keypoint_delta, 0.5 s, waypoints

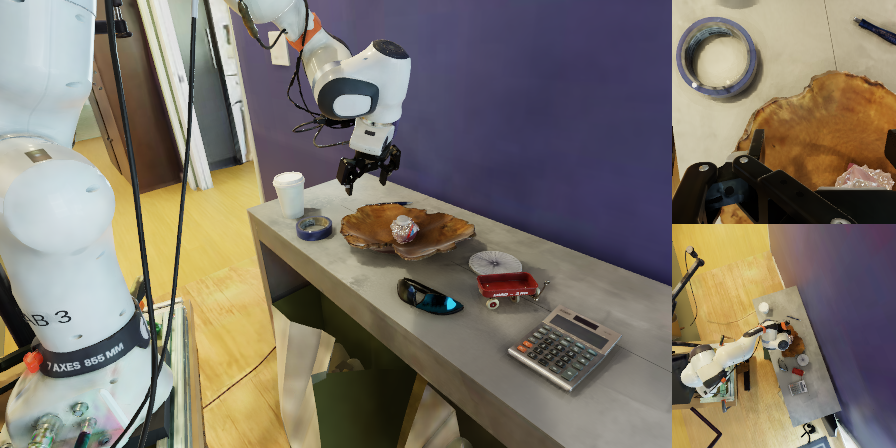R 36 374 904, -16 92 36, 90 -1 43, 88. Camera 501, -4 45 89, 100 9 0

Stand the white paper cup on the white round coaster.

R349556511463406611470409594
